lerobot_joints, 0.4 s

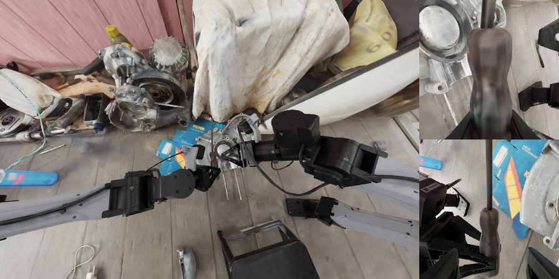R joints 54 84 69 -25 -27 48, 180 -53 237, 3 82 -57, 34 -55 -76, 55. L joints -77 90 63 -10 -9 -73, 131 -5 186, 33 -73 -60, -14 -66 73, 27. Camera 92 3 612, 34 3 -94, 3 -100 -2
{"right_j1.pos": 54.5, "right_j2.pos": 83.7, "right_j3.pos": 68.6, "right_j4.pos": -24.9, "right_j5.pos": -26.7, "right_j6.pos": 47.9, "right_grip.pos": 56, "left_j1.pos": -76.7, "left_j2.pos": 90.0, "left_j3.pos": 63.1, "left_j4.pos": -10.1, "left_j5.pos": -9.1, "left_j6.pos": -72.8, "left_grip.pos": 27}

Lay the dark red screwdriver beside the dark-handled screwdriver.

{"right_j1.pos": 55.0, "right_j2.pos": 83.3, "right_j3.pos": 69.7, "right_j4.pos": -24.8, "right_j5.pos": -26.0, "right_j6.pos": 47.7, "right_grip.pos": 56, "left_j1.pos": -77.1, "left_j2.pos": 90.2, "left_j3.pos": 65.5, "left_j4.pos": -9.7, "left_j5.pos": -9.0, "left_j6.pos": -72.4, "left_grip.pos": 0}
